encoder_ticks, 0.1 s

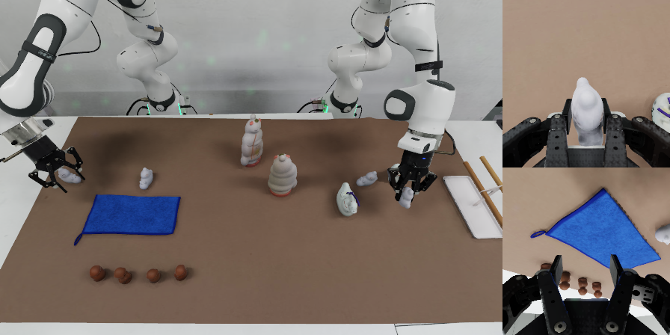R joints 46 9 -77 -126 54 121 70, 541 -576 123, 35 44 -82, -75 66 4, 58. L joints 1 -4 -5 -141 -21 167 29, 591 455 118, 50 -6 -87, -13 -99 -1, 36. Camera 1036 -40 875, -59 2 -80, 1 100 2
2567,2155,1171,614,2660,3424,2849,58,2062,2005,1986,448,1804,3946,2374,36

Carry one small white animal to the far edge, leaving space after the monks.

2568,2129,1174,605,2637,3420,2846,58,2062,2002,1987,455,1811,3931,2362,0
